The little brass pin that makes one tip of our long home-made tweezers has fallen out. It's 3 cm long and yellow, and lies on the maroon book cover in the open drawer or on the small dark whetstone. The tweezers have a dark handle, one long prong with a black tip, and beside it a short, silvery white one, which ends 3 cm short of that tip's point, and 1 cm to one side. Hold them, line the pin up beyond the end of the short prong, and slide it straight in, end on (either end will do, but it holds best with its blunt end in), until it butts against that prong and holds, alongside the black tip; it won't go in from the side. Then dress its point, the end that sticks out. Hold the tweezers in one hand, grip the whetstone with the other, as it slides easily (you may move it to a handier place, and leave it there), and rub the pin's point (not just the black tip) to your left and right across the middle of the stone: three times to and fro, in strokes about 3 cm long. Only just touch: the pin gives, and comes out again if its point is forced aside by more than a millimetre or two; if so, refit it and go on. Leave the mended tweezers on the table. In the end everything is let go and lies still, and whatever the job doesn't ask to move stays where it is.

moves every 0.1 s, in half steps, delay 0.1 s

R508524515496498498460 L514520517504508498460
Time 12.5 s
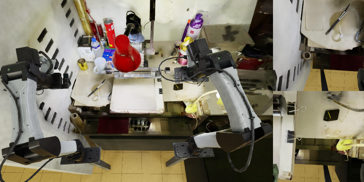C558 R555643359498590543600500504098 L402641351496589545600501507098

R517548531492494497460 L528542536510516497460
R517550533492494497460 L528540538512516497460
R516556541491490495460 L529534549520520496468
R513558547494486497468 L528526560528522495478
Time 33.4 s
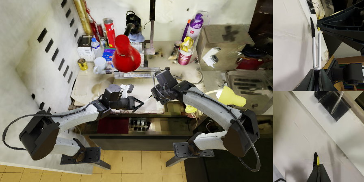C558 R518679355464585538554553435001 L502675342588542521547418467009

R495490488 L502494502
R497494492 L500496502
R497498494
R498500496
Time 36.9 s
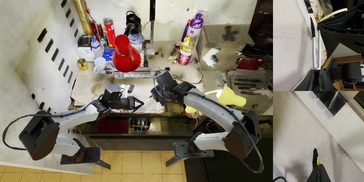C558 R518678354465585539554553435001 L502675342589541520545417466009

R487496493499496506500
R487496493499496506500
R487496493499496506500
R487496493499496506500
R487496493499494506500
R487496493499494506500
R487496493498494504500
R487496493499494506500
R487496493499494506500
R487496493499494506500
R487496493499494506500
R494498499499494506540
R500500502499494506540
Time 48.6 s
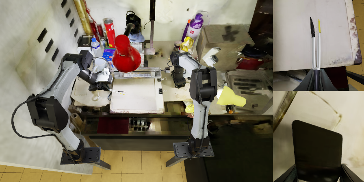C558 R565706393518598498515495401050 L456666358559581495490501400009

hold
R496506498
R496506498
R498504500
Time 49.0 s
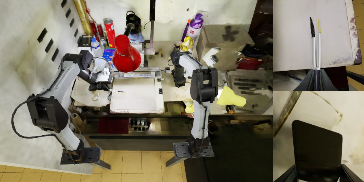C558 R564705393517598499515497401050 L456666358559581495490501400009

R498504500
R500504500
R500504500
R500504500
R500504500
R500504500
R505494491500490500490
R508484483502478500490
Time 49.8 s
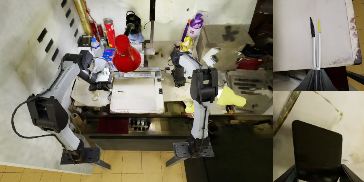C558 R564705393517599499515497401050 L456666358559581495490501400009

R511468469506464499490
R512452463512454501490
R511438465520448502490
R507436469522444502490
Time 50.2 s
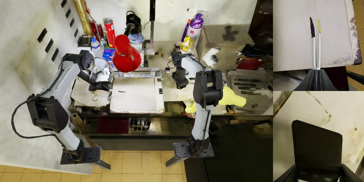C558 R565701387516599502530497405050 L456666358559581495490501400009

R501442470522442502490
R495446470522442500490
R491448467520442500490
R487446465520442500490
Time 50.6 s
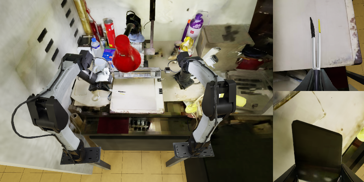C558 R566691379513598515554506416050 L456666358559581495490501400009

R479446466520440502490
R475446466518440502490
R470448465516440502490
R466450463514440503490
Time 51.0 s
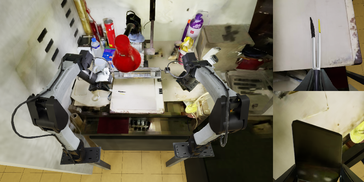C558 R565681373506596527574514434050 L456666358559581495490501400009

R460456456510438503490
R455458454508438503490
R453462454506438503490
R451464454507438505490
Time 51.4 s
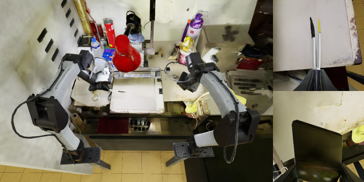C558 R560672366496594533588519457050 L456666358559581495490501400009

R448464459507438507490
R446460461507436507490
R443460467509436509490
R441458472509436511490
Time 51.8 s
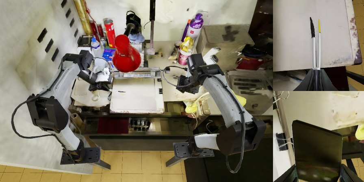C558 R554667359485594531596521483050 L456666358559581495490501400009

R439462472509438513490
R439464474509438513490
R437470474509438515490
R437474476509436515490
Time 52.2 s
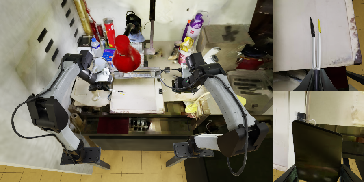C558 R547663354473593526596525511050 L456666358559581495490501400009

R436480480509436515490
R434484482510436517490
R430492487510438517490
R429500491508438515490
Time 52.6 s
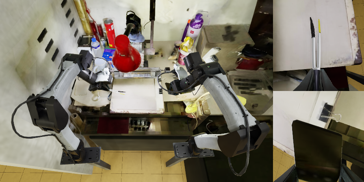C558 R540661350463591519588528538050 L456666358559581495490501400009

R427506493509438515490
R427510497509438515490
R426514499513438515490
R424520503515438515490
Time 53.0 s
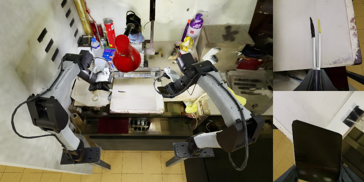C558 R532663347456589508573531561050 L456666358559581495490501400009

R418524506517438512490
R416532508517440510490
R413538510518440504490
R413542512520442502490
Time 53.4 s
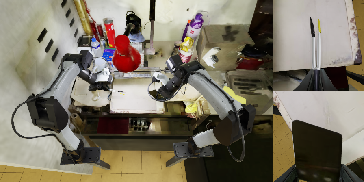C558 R522668346454589498552528581050 L456666358559581495490501400009

R409542515524446496490
R409544519527450491490
R410542523531454487490
R414542522529460483490
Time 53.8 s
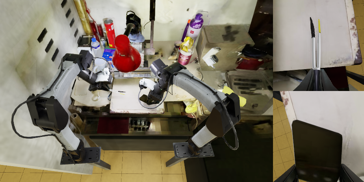C558 R510675345461592492529520594050 L456666358559581495490501400009

R436532522525472488490
R444528521521478488490
R452524519519484488490
R449522517517484488490
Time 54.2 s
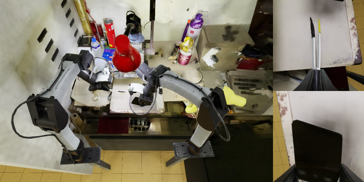C558 R501680346470595496515509599050 L456666358559581495490501400009

R453522511515486491490
R467520509511490493490
R471516509508494497490
R471516511504496500490
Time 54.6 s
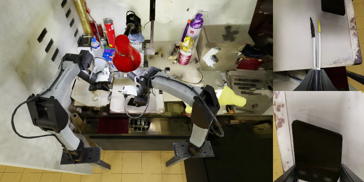C558 R496683346477597500509502600050 L456666358559581495490501400009

R469516509
R467518507
R468518505
R468518505
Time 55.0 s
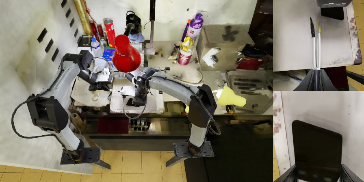C558 R494684347478598500507501600050 L456666358559581495490501400009

R472514505
R476512506
R478510506
R480510506
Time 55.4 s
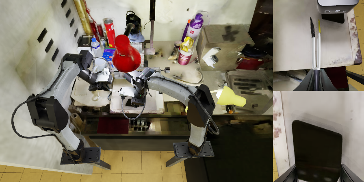C558 R493685347478598500507501600050 L456666358559581495490501400009

R480510506
R480510506
R482508504
R486506501
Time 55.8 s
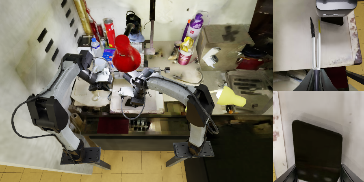C558 R491685347478597501507501600050 L456666358559581495490501400009

R492506501
R498504498
R500506498
R502506498
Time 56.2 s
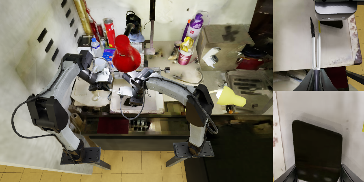C558 R490685348476597502507500600050 L456666358559581495490501400009

R502506496
R502504498
R502504498
R502504496
R502504498
R502504498
R502504498
R502502498498500500523
R502500496498500500523
R500498498499500510521
R502490502504500522500
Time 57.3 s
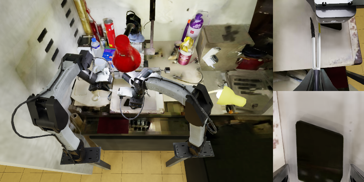C558 R489686348476597500507501600071 L456666358559581495490501400009

R504488500505502536500
R502488498506502544500
R500486500507502548500
R498486500506500546500
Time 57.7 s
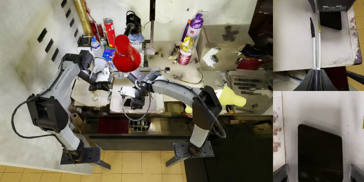C558 R489686347459591503508501600072 L456666358559581495490501400009

R498486500507500548500
R498486500507500548500
R498492498505500534500
R498494498504500520500
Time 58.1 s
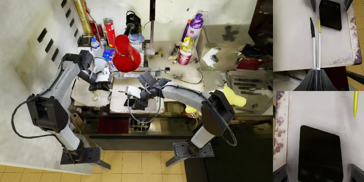C558 R489686348439579504508501600072 L456666358559581495490501400009

R500496500503502508500
R504496500
R508496499
R508496499
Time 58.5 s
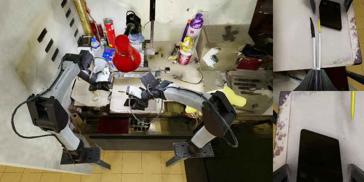C558 R488686348434575504507501600072 L456666358559581495490501400009

R510496499
R510496499
R510496499
R508496499
